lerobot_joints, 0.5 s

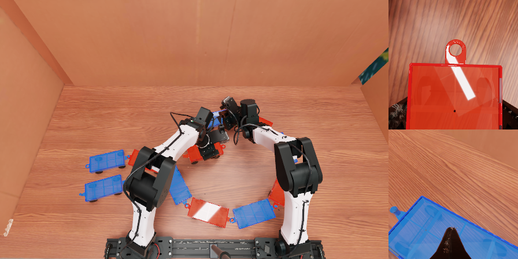R joints 14 127 81 11 -24 -18, 547 -50 74, 62 58 -53, 69 -73 1, 0. L joints -27 119 85 -41 20 43, 377 -5 58, 6 -43 -90, -95 -29 7, 71. Camera 17 54 890, 48 2 -88, 1 -100 -2
{"right_j1.pos": 14.0, "right_j2.pos": 127.3, "right_j3.pos": 80.6, "right_j4.pos": 11.5, "right_j5.pos": -24.4, "right_j6.pos": -17.8, "right_grip.pos": 0, "left_j1.pos": -26.7, "left_j2.pos": 119.2, "left_j3.pos": 85.3, "left_j4.pos": -41.1, "left_j5.pos": 20.3, "left_j6.pos": 43.2, "left_grip.pos": 72}

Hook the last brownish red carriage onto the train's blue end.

{"right_j1.pos": 14.0, "right_j2.pos": 127.6, "right_j3.pos": 80.1, "right_j4.pos": 12.0, "right_j5.pos": -24.4, "right_j6.pos": -17.8, "right_grip.pos": 0, "left_j1.pos": -19.2, "left_j2.pos": 119.3, "left_j3.pos": 99.1, "left_j4.pos": -49.4, "left_j5.pos": 18.9, "left_j6.pos": 42.2, "left_grip.pos": 60}
